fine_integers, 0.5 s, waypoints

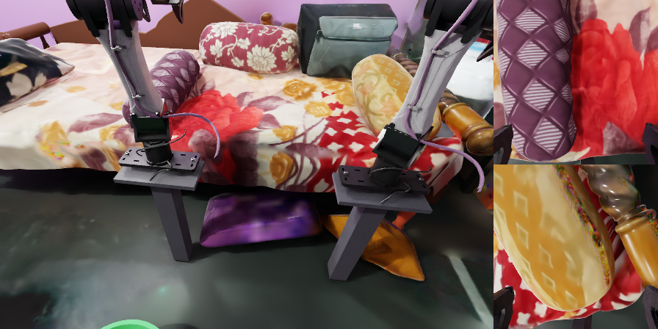R 246 -456 698, 42 -5 -91, -43 -89 -15, 90. L 273 318 736, 48 -2 -88, -2 -100 1, 90. Camera -480 4 875, 76 8 -65, 12 -99 2
24640,-45598,69830,-29330,7155,-6642,8960,27326,31824,73619,30283,-208,7745,8960

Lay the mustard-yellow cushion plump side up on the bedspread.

18442,-58521,63401,-25335,12445,-7046,8960,27326,31824,73619,30283,-208,7745,8960
